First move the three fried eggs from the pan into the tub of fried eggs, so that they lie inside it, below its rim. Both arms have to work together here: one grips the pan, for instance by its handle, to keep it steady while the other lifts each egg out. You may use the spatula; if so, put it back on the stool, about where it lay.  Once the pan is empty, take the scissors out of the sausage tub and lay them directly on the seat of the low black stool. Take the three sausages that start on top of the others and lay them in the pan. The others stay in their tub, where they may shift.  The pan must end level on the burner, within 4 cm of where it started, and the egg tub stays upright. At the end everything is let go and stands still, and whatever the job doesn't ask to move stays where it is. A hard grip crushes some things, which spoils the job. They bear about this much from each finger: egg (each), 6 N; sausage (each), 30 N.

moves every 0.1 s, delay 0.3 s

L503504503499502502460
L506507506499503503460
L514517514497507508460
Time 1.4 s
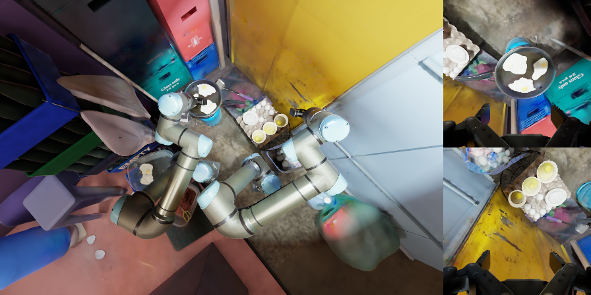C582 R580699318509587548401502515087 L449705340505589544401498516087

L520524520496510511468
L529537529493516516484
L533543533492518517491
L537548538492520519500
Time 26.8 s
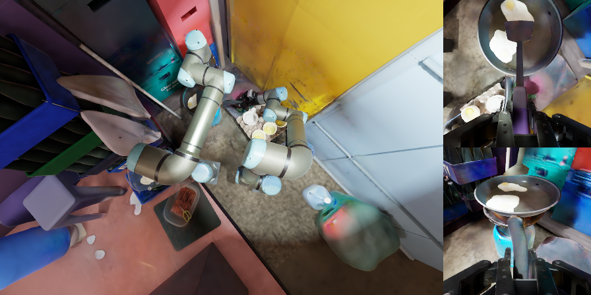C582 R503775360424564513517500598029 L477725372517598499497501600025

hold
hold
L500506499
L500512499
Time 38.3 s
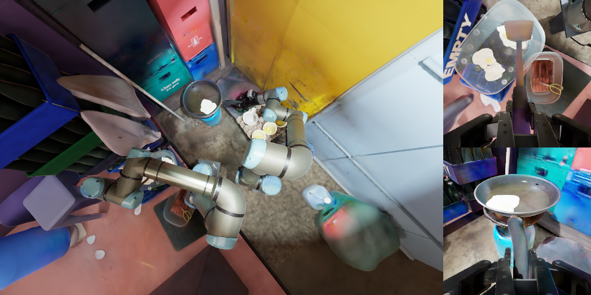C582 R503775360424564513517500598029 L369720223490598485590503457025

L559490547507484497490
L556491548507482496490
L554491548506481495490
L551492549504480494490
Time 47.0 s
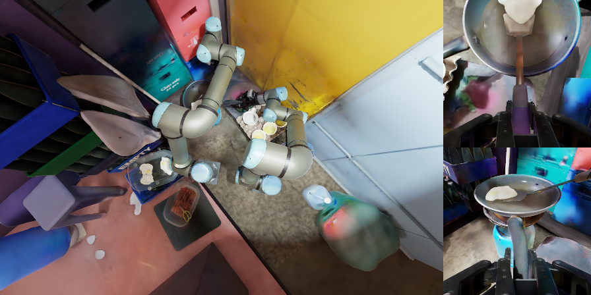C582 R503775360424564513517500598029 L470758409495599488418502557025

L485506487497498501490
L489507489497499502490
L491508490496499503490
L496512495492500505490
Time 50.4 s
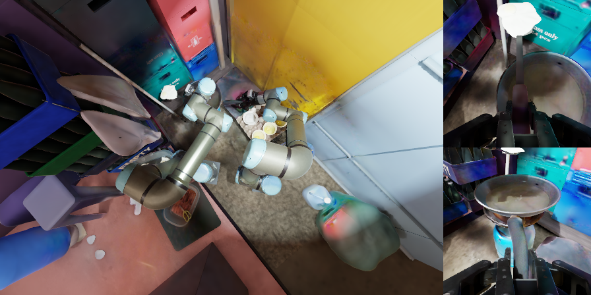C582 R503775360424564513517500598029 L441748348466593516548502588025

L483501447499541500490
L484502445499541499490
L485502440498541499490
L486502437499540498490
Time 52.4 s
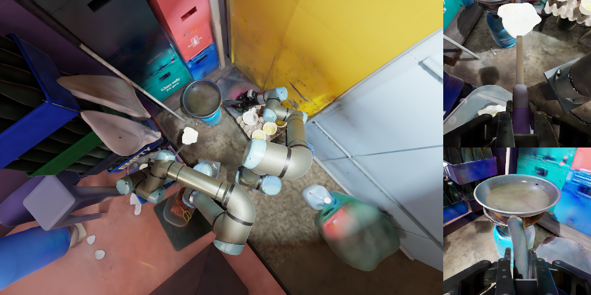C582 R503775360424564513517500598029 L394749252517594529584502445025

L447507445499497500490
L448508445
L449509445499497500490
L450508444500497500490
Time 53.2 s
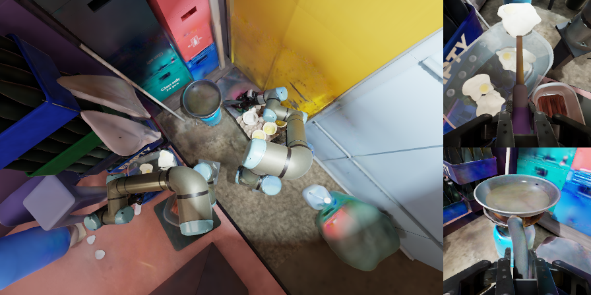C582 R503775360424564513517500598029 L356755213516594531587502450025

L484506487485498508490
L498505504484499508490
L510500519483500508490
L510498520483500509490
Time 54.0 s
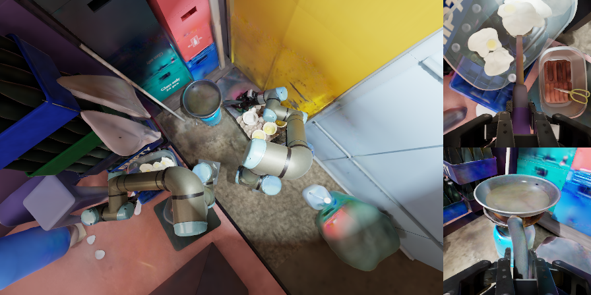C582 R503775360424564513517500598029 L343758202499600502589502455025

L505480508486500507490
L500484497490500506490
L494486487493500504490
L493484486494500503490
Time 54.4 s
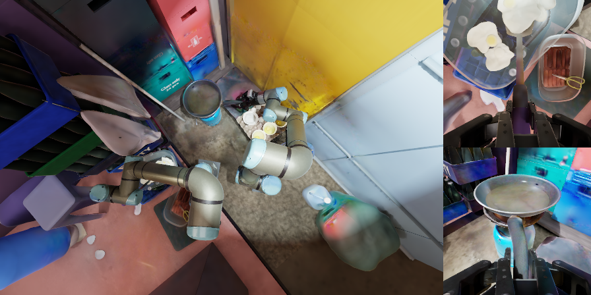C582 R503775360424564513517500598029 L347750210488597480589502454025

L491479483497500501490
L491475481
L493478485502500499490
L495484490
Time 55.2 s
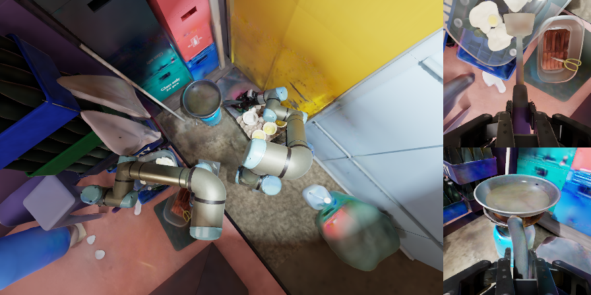C582 R503775360424564513517500598029 L342737201484595472589502454025

hold
R500500500500500500526 L501494500
R500500500500500500526 L501488500
R500500500500500500526 L504473503501500500490
R500500500500500500517 L507464505
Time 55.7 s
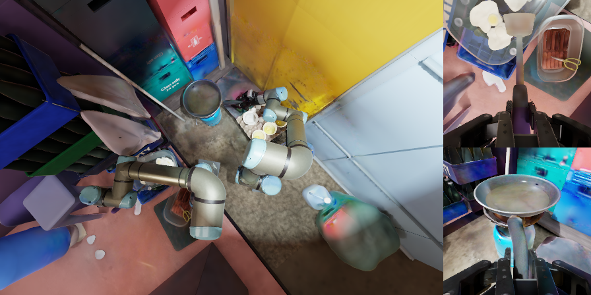C582 R503775360424564513517500598029 L342737201484595472589501454025

L527466520502498499490
L544476532502496498490
L558487542504495498490
L559492543504495498490
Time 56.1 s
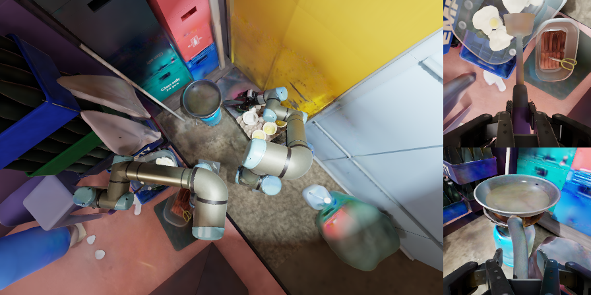C582 R503775360424564513517500598055 L345728202484595473589501454025

R500494500 L561496544505495497490
R500488500 L561496545506494497490
R501471500 L561497544507494497490
R502460499500500502500 L561497545507494497490
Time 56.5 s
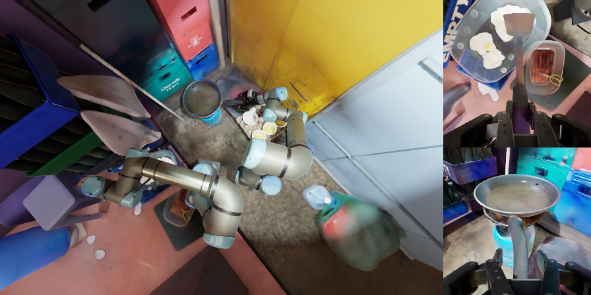C582 R503775360424564513517500598055 L364723217489596476591501460025

R509446489500500512500 L560498546508494496490
R516441480499500522500 L559499548509493496490
R521438473500502528500 L557502550509491495490
R521439472501503528500 L555503552508490495490
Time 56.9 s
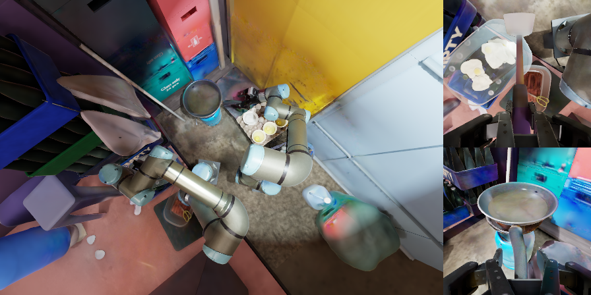C582 R503765359423563513517501599055 L386721233494598484594500467025

R521438470502505525500 L553505554507490495490
R522435470502506523500 L551505556507490495490
R522433471502507520500 L549506557506489495490
R522433471502508519500 L548506558506488495490
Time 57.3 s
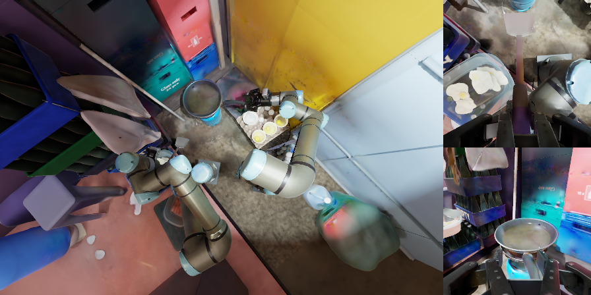C582 R510743350407534514518508598055 L407722252501600494597498477025

R521431473503507515500 L547507559504488497490
R521431473503505513500 L546508559504489497490
R522430475503503510500 L544509561504489499490
R522431475502502509500 L543511561505488500490
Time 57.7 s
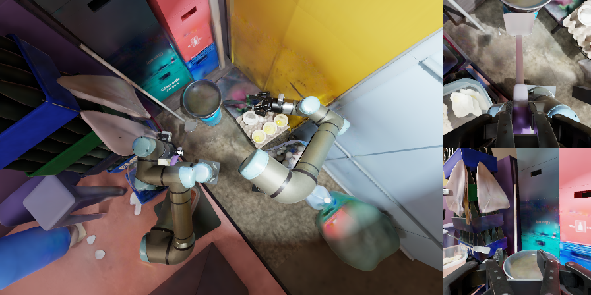C582 R518719339403509523524511596055 L424724273507600502599493491025

R521430476502501505500 L541512563505488502490
R520430476503499503500 L539513563505487503490
R519430476503498498500 L536515565506487504490
R517431475502497495500 L535516565507487504490
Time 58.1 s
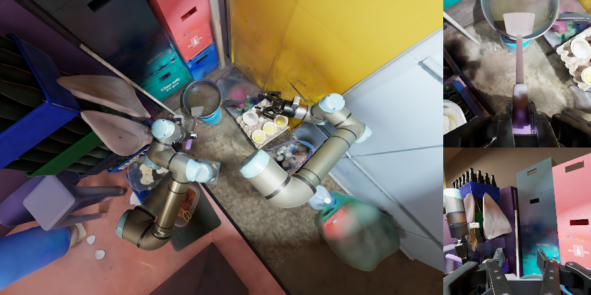C582 R526694330404496527526512596055 L440727295507599509600492505025

R514431473501496487500 L534518565508487505490
R511432471500495482500 L533518565508487505490
R508434470499493473500 L533519565508486505490
R506437469498492467500 L532520566508486505490
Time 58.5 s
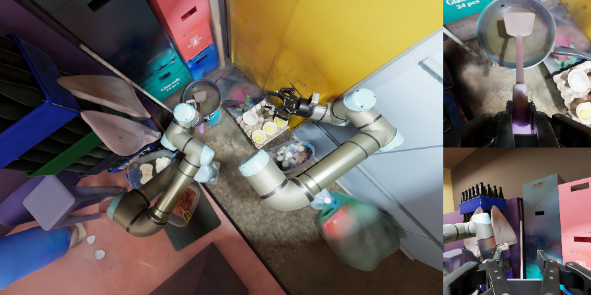C582 R532669321403498524524508597055 L453733319501598518598496521025

R506447472497492465500 L533521565509485505490
R507457476497493467500 L532522565509486506490
R505473485497495477500 L533525563509486506490
R503482490499497484500 L533527562508486506490
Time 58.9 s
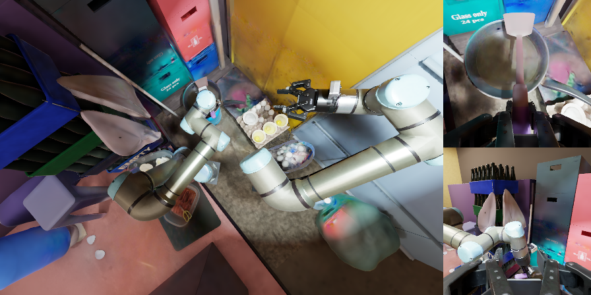C582 R535645310406531516517502598055 L465740343490596527593499537025

R501493496499499494500 L534532558508485505490
R501497498 L535535556508485506490
L536542551507486506490
L536546547507486506490
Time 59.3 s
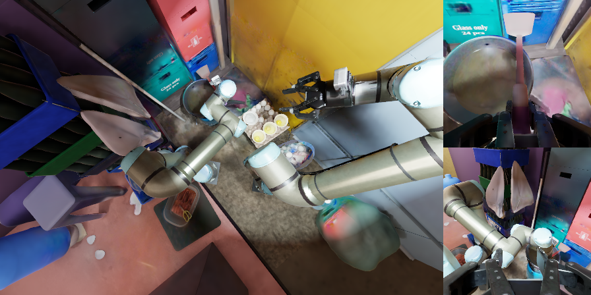C582 R537635305418556510512500599055 L477749366478591534585501553025

L535552539507486506490
L535555535507486507490
L534560527506487507490
L533562523505487507490
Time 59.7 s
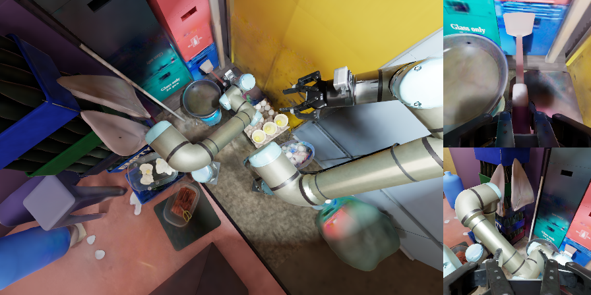C582 R537634304419557510512500599055 L489765384464586537573501568025

L532565515505487507490
L531564513505488507490
L530564508505489507490
L528563506505489506490
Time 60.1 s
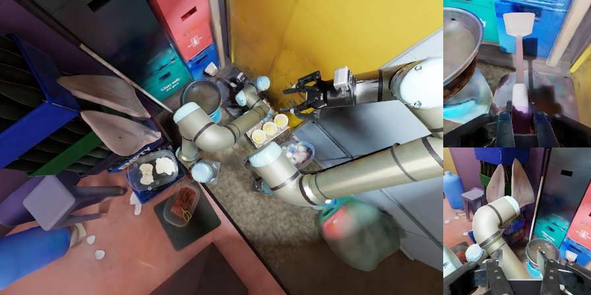C582 R537634304419557509512500599055 L501786394451579536561502580025

L523558503504491505490
L517552502503494504490
L509541501502497503490
L505534501
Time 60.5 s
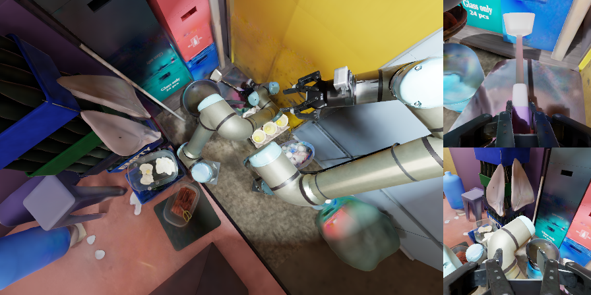C582 R537634304419557509512500599055 L512809397440573533548501587025

L501529501
L501528501
L500523500
L500518500
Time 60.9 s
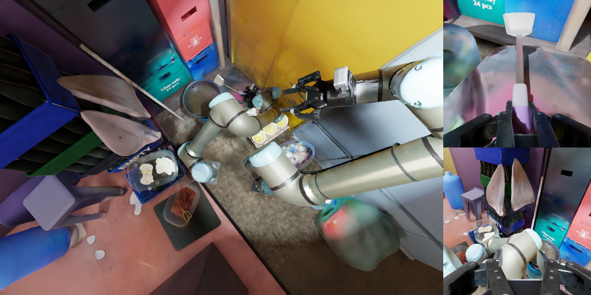C582 R537634304419557509512500599055 L515824397436570532545500590025

L500510500
L501505501
hold
hold
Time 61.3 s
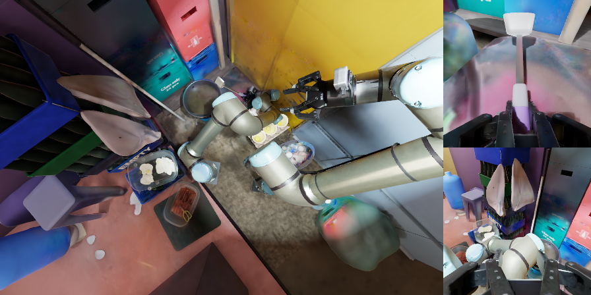C582 R537634304419557509512500599055 L515832397436570532545500590025

hold
hold
L500500500500500500515
L500500500500500500515
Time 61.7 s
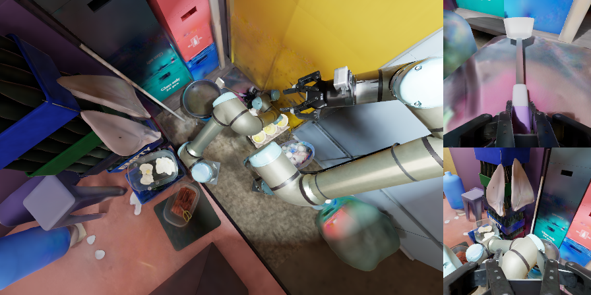C582 R537634304419557509512500599055 L516832397436570532545500590025

L500500500500500500515
L500500500500500500508
hold
hold
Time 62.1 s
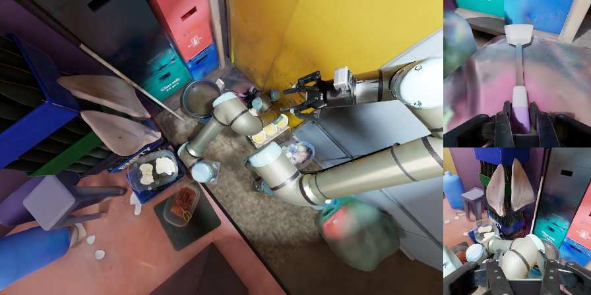C582 R537634304419557509512500599055 L516832397436570532545500590036

L500494500
L500488500
L497471499500499498500
L495460499501497497500
L484446497502491493500
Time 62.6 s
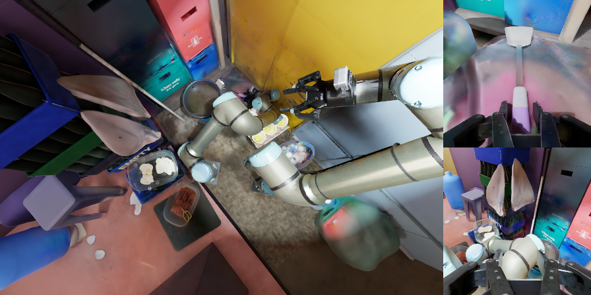C582 R537634304419557509512500599055 L515832397436570532545500590040

L476442496503487490500
L468437493503484487500
L469438491503484487500
L468438487503483487500
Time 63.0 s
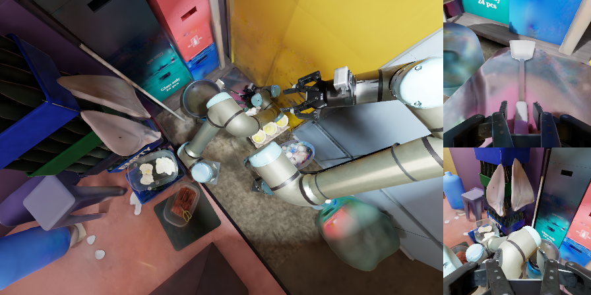C582 R537634304419557509512500599055 L512817396438573529539497592040

L467439484504482487500
L465441478504482487500
L465443475504482486500
L465446467503482486500
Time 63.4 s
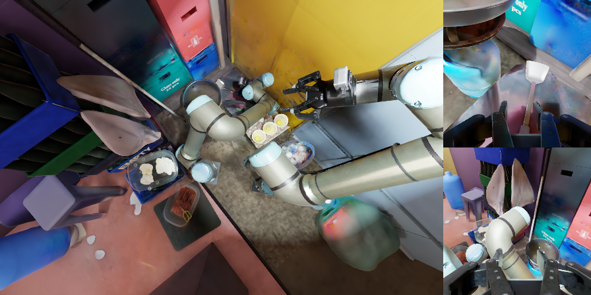C582 R537634304419557509512500599055 L501795393445581519518489598040

L465449463504482486500
L465454455503481486500
L465458451503481486500
L464464444503480486500
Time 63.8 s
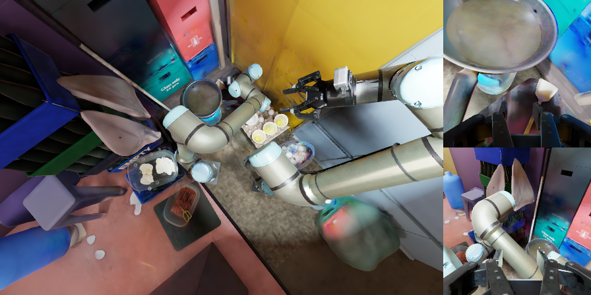C582 R537634304419557509512500599055 L489775383456589512493483598040

L464468441503481487500
L464475438502481487500
L464478437501481487500
L463483436501481487500
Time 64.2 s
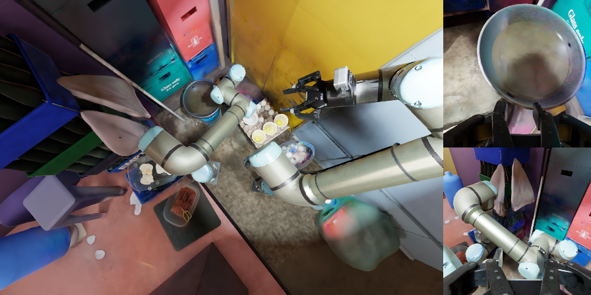C582 R537634304419557509512500599055 L476761364470595507467483593040

L463484435500481488500
L463487435500482488500
L463488435499482489500
L463491435499482489500
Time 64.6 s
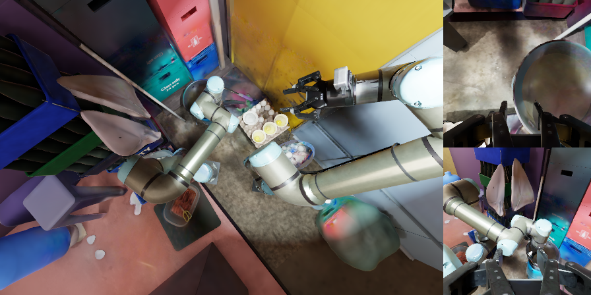C582 R537634304419557509512500599055 L463753342484599503443489582040

L463492434499481490500
L463494434499481490500
L463495434499481491500
L464499434498480492500
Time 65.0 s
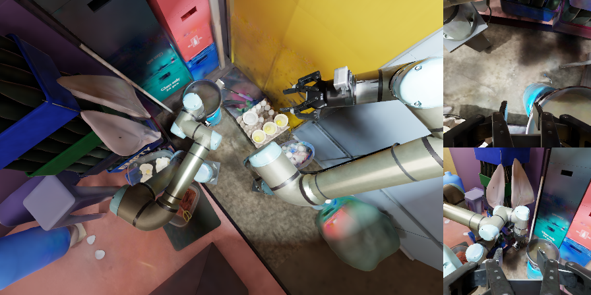C582 R537634304419557509512500599055 L450749318498600500425498567040

L464502433498479493500
L464506434497478494500
L464509434497478495500
L464515435495477497500
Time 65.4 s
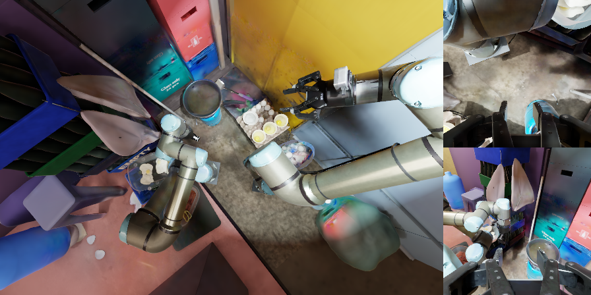C582 R537634304419557509512500599055 L436747294509600499412508546040

L464519436494476497500
L464523437493477497500
L465525437493477497500
L469529437493479497500
